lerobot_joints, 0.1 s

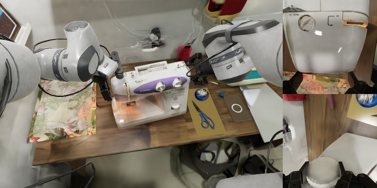R joints -7 -7 5 -144 70 152 13, 543 -278 228, 48 41 -77, -82 -11 -57, 60. L joints -14 0 -7 -132 -7 135 65, 488 99 211, 2 -11 -99, -99 -15 -1, 88. Camera -7 2 867, 58 -6 -81, -12 -99 -1
{"right_j1.pos": -7.3, "right_j2.pos": -6.6, "right_j3.pos": 5.4, "right_j4.pos": -144.5, "right_j5.pos": 69.8, "right_j6.pos": 151.9, "right_j7.pos": 13.4, "right_grip.pos": 68, "left_j1.pos": -13.5, "left_j2.pos": 0.2, "left_j3.pos": -7.3, "left_j4.pos": -131.8, "left_j5.pos": -7.4, "left_j6.pos": 135.4, "left_j7.pos": 64.8, "left_grip.pos": 100}

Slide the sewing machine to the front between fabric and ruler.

{"right_j1.pos": -7.2, "right_j2.pos": -5.9, "right_j3.pos": 5.5, "right_j4.pos": -143.8, "right_j5.pos": 69.8, "right_j6.pos": 152.5, "right_j7.pos": 13.5, "right_grip.pos": 26, "left_j1.pos": -14.4, "left_j2.pos": 0.8, "left_j3.pos": -8.2, "left_j4.pos": -131.1, "left_j5.pos": -6.4, "left_j6.pos": 135.2, "left_j7.pos": 62.2, "left_grip.pos": 100}
